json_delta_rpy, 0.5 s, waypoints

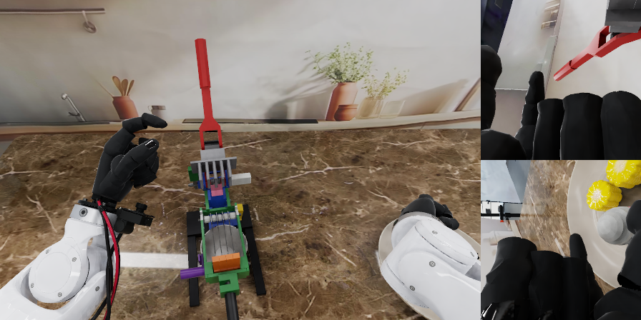R 422 -415 109, -19 -54 -82, -94 34 -1, 53, tips -11 -113 206, 4 -181 199, -25 -133 94, -8 -135 88, 8 -125 80. L 483 116 336, 6 -67 74, 100 0 -8, 35, tips -14 126 201, -2 168 193, -23 131 94, -13 128 84, 4 124 76. Camera 160 -10 625, 69 0 -73, 0 -100 0

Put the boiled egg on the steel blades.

{"right": {"position": {"x": -1.9, "y": -14.1, "z": -38.6}, "rotation": {"roll": -0.1, "pitch": 0.2, "yaw": -0.1}, "grip": 0.56, "thumb": {"thumb_x": 0.2, "thumb_y": -0.2, "thumb_z": 0.0}, "index": {"index_x": 0.1, "index_y": 0.2, "index_z": -0.1}, "little": {"little_x": 0.1, "little_y": 0.1, "little_z": 0.1}}, "left": {"position": {"x": 0.0, "y": 0.1, "z": 0.1}, "rotation": {"roll": 0.0, "pitch": 0.0, "yaw": -0.1}, "grip": 0.39, "thumb": {"thumb_x": 0.7, "thumb_y": 0.3, "thumb_z": -0.2}, "index": {"index_x": 0.4, "index_y": -0.6, "index_z": -0.3}}}
